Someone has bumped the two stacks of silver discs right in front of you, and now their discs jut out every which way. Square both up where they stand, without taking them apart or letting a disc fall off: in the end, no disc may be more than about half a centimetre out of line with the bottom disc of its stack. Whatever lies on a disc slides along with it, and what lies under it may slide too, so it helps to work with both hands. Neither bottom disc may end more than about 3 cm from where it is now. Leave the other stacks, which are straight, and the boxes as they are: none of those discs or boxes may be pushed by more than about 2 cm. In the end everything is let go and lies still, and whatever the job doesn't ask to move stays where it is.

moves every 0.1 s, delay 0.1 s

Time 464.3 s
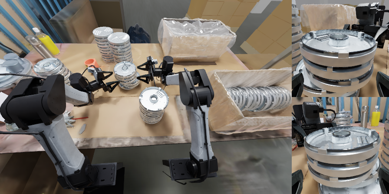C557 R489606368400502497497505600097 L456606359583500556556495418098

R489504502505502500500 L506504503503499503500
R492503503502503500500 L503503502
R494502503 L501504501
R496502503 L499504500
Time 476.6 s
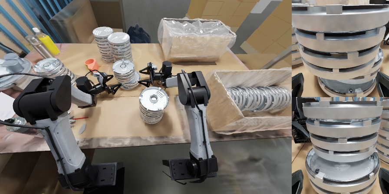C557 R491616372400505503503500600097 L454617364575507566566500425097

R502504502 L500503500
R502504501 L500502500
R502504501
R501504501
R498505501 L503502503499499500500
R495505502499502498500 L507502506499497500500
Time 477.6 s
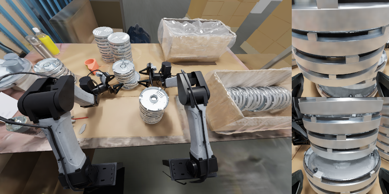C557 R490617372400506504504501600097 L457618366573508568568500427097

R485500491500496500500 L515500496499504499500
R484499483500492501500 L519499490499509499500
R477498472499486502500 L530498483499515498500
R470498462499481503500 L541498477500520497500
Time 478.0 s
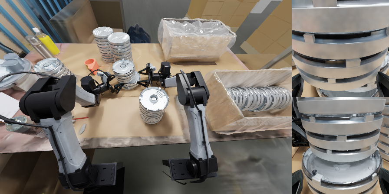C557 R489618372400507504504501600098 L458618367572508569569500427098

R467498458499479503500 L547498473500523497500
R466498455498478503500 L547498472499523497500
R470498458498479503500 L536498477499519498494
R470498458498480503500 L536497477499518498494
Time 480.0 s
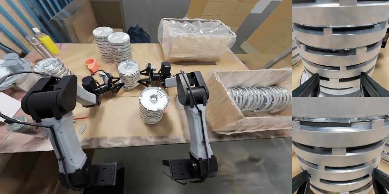C557 R490618372400506504504499600080 L463618363579507561561500421055

R502498493498497501500 L501498494499503499500
R515498503499501500500 L487499497499499500500
R518508502498501500519 L486508496499500501540
R519517499499500500519 L488516495499501502540
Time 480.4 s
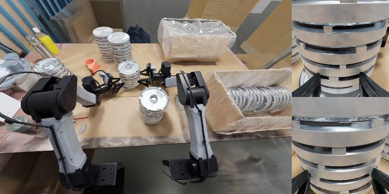C557 R491618372400507504504500600088 L462619363579508561561499421073

R510515499500500499510 L496514498499499502525
R497514497 L505509502499498501507
R493507497 L505501503
R495503499 L502500503
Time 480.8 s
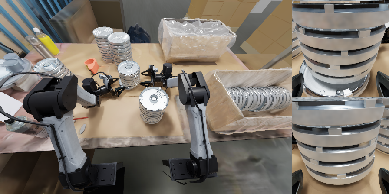C557 R493622372400507504504501600097 L462623363578511562562499422097

R497503500
R498503500
R498502501
R499502501
R499502501
R499502501
R499502501
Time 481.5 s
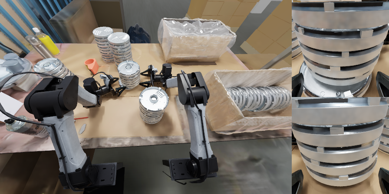C557 R493622372400507504504501600097 L462623363578511562562499422097

R498502501
R499501501
hold
hold
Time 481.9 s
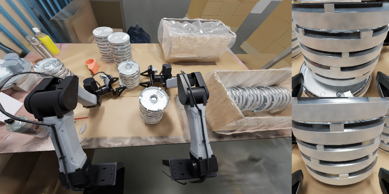C557 R493622372400508504504502600097 L462623363578510562562499422097

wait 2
R493500501501501499500 L506500503500499501500
R487501500 L512501506500497501500
R483500497 L515501506
R483500495499499499500 L515500504500499501500
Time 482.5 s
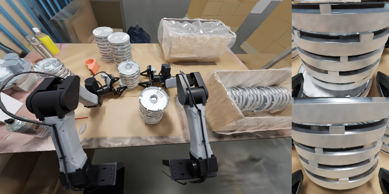C557 R489622372400508504504499600097 L465623364577511563563500422097

R486501490497496500500 L513500499499502500500
R485500484497492501500 L515499494500506499500
R483500482497491501500 L518498494500507499500
R481499480497491501500 L521498494500507499500
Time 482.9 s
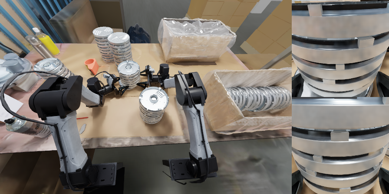C557 R488622372401509505505499600097 L466623365576511564564500423097

R470498466497484503500 L535496486501513499500
R459498452496478504500 L548494479501520498500
R462498453496478504493 L545495478501520498495
R464498454496479503493 L543495478501520498495
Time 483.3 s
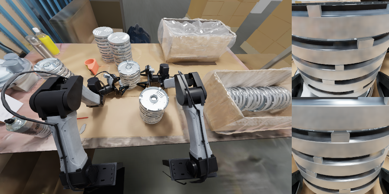C557 R488622372400508505505499600098 L466623365576511564564500423098

R466498455496479503483 L540495477501521498485
R468497455496478504484 L539495476501521498485
R477499467497484503488 L527496482501515499489
R486500478497490502495 L520498487500511499495
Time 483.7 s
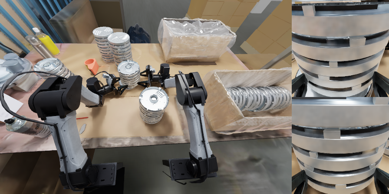C557 R489622373400508505505498600085 L465623365576511564564499423087

R501501489497495501500 L502500492500505500500
R515502500497500500500 L486502496499501500500
R515498503499500500514 L470502490500503500514
R514492506502500499517 L459501485500504499514
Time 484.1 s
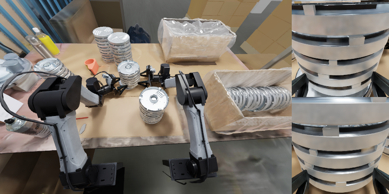C557 R490623372401509505505500600089 L463623364577511563563498422090

R512489507504500497509 L464494490503504502508
R513487507506500496500 L480487497504504505500
R512489502508499495500 L495490499503505508500
R512489498510499493500 L499490498503505510500
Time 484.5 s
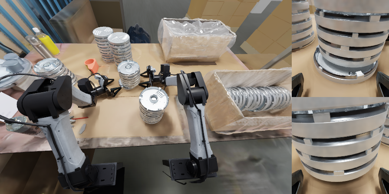C557 R492626373401515503504507600097 L453627363577516562563493423097

R503481500512500495500 L504479504508503510500
R495475505513501497500 L510473510511501508500
R495475506510501499500 L509474509510500506500
R498474505507501500500 L506476506508500504500
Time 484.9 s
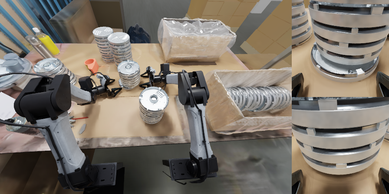C557 R493627373402520505505501600097 L456627364577520560562497422097

R498485500503500500500 L501489500504500502500
R500497497500500500500 L500502495500500501500
R500496496 L501502494
R500496496 L500501494
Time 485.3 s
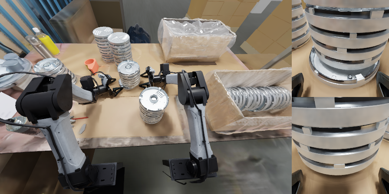C557 R492627373402521505505500600097 L456626364577521561562498422097

R500496496 L501501494
R500496495 L501501494
R500496495 L501501494
R500496495 L501501494
R500496495 L501501494
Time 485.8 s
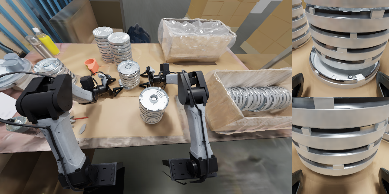C557 R492627373402521506506499600097 L456627364577521561563498422097

R500496495 L500500495
R500496495 L500498497
R500496496 L500496499
R501495496 L500496499
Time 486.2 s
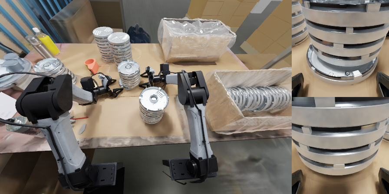C557 R492628373402521505506500600097 L456628363577521561562498422097

R501495496 L500496499
R501495496 L500496499
R501495496 L500496499
R501495496 L500496499
R500494497 L500496499
R500493498 L500496500
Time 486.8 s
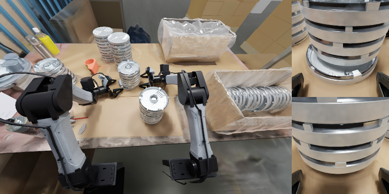C557 R492628372402521505505500600097 L456628363577522560562498422097

R500493499 L500495500
R500493499 L500495500
R496495499 L504497502500499501500
R491497500500500500500 L508500504
R490498500 L509500505500498502500
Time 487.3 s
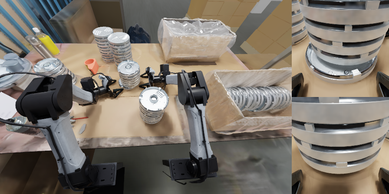C557 R492628372402521505505499600097 L457628363576522561563498422097

R490500500498501499500 L509501505
R489500499498500499500 L509499506
R488500498 L510498506
R485498494499498500500 L513496503501501500500
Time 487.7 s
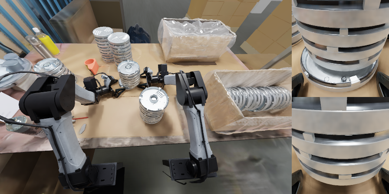C557 R489628372402521505505499600097 L460629364576523561563500422097

R480496488499495501500 L514494500501504499500
R477496485498494501500 L514493499501505498500
R472495483498493501500 L515492499501505498500
R470495482498493501500 L514492498501506498500
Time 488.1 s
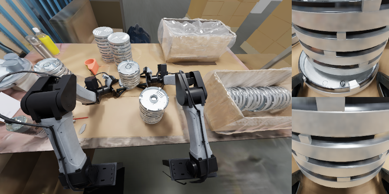C557 R488628372403522506506498600098 L461629364575523562563501422098

R469495482498492502500 L513493498501506498500
R471495482498493502500 L513492498502506498494
R473495484498493502500 L512492497502506498494
R462492473498489503494 L524488495503510498492
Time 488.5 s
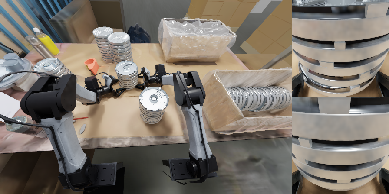C557 R484628371403523505505498600098 L461629364575523562563501423094

R450489461499483505494 L536484492504515497495
R452489461498483505495 L535484493504514497500
R454489462498483505505 L535484493504514497500
R455489462498483505490 L534485492504514497494
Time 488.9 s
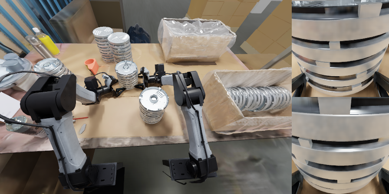C557 R484628372403523506505497600097 L460629364575523562563501422090

R456489462498483505490 L533485492504514497494
R458489462498483505490 L531485491504515497484
R459489462498483506485 L531485491504514496487
R471492473498487504486 L521489494502510497491
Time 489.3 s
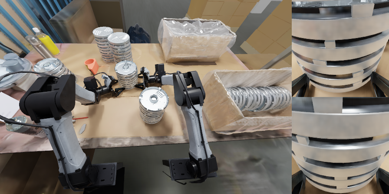C557 R484628372403523506505498600090 L459628364576523561562502422078

R484495482497492503488 L512493496500507497500
R500497491498495503490 L499497495499504497500
R515500500497499502494 L486500494498501497500
R516500499498499502516 L485500493498502497524
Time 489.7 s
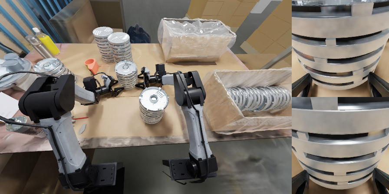C557 R486628371403524505505499600078 L459629363576523561562501422074

R515499499499498503520 L487499491499503497524
R518484498499499502510 L485483488500502498512
R523471498 L485468484500500498500
R525457500 L484453482
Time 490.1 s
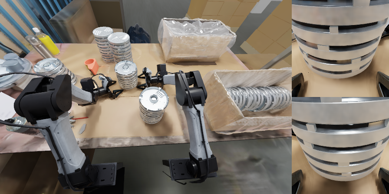C557 R489627370403524503504505600097 L455628359577524559562496421097

R525446502504501502500 L483445484504498499500
R519451503506500503500 L486455487504498499500
R514459503506500503500 L489469489
R508474502504499502500 L493485492
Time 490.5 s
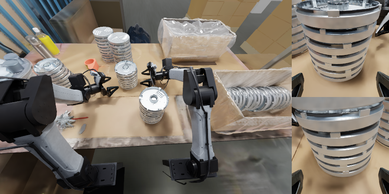C557 R495616370403524504506505600097 L451613356575522562564499423097

R506483502503499502500 L495493494
R505484504504499502500 L495496499
R505483505504500502500 L494497503
R505483505504500502500 L494497503
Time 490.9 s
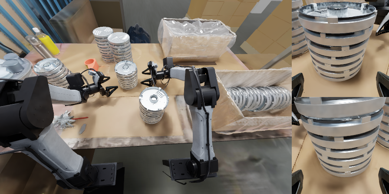C557 R496616369403524504505506600097 L451613355575522562564498423097

R504484505504500502500 L494497503
R504484505504500503500 L494497503
R505483505504500503500 L494497503
R505484504503500502500 L494497503
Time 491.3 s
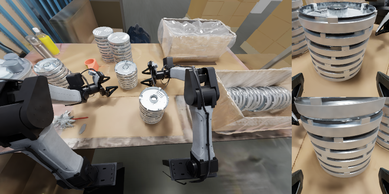C557 R496615369403524504505504600097 L451612355575522562564498423097

R505485503 L495498503
R505485503 L498500502
R505485503 L500502500
R505485503 L500503500
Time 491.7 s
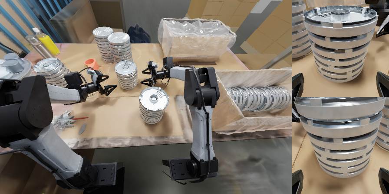C557 R496615369403524504505504600097 L450611356576521562564499423097

R505485503 L500504500
R505485503 L500504500
R504486503 L500504500
R502488503 L500504500
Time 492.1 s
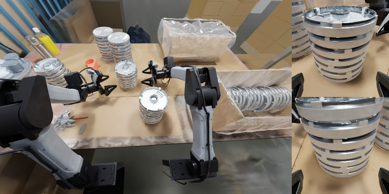C557 R497613370403523505506503600097 L450611356576521562563499423097

R500492502 L500504500
R499495502 L500503500
R499496502
R500496502
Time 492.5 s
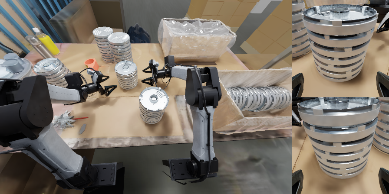C557 R497613370403522505505503600097 L450612356576521562563498423097

R500496502
R499495502
R499495502
R499496502
R500496502
R500496502
R499495502
R496497505501500503500 L503500506501500497500
R493499507500501505500 L506500512503501494500
R491502505497500507500 L510499513503502491500
R490511499489500506500 L514497510502504489500
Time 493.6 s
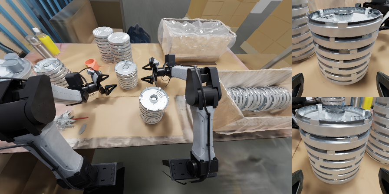C557 R496608374402517508506491599097 L449612359575514564564503424097

R490516495486499506500 L516489506502505488500
R490519494485499506500 L518483503502506488500
R488523490484497506500 L522488505499504491500
R486528488482497505500 L525496508496501494500
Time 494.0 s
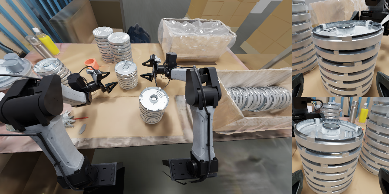C557 R495602375401508508507487599097 L452607362578502562562503422097

R486531486481496504500 L522500508496500496500
R487531486481496504500 L514500508
R483534488482497502500 L506500508
R478539490480499499500 L505499507
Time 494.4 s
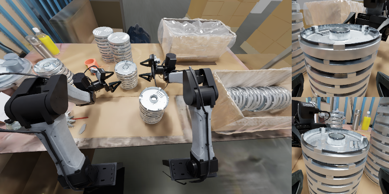C557 R492601372400502503503490599097 L457608363580502560560498420097

R481539492483500498500 L505498505
R486536495487501498500 L506498505
R496525503491503499500 L504496502
R501514508495505499500 L502494500
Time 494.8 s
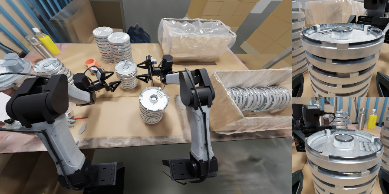C557 R488602370400502500500496600097 L457608363579502561561497421097

R501515507495504499500 L502494500
R499516506496504499500 L502494500
R498515506496504499500 L503494500
R498515506496504499500 L503494500
R498516506496504499500 L502494500
R498516506496504499500 L502494500
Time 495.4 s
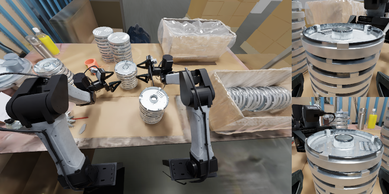C557 R488602370400502500500497600097 L457608363579502561561497421097

R498516506496504499500 L502495499
R498515505496504499500 L502495499
R498515506496504499500 L502495499
R498515504496503499500 L502495499
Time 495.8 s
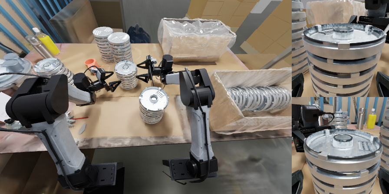C557 R488602370400502501501497600097 L456608363579502562562497422097

R498515503496502500500 L502495499
R498515503496502500500 L502495499
R498516503495502499500 L502495499
R498517503495502499500 L502496499
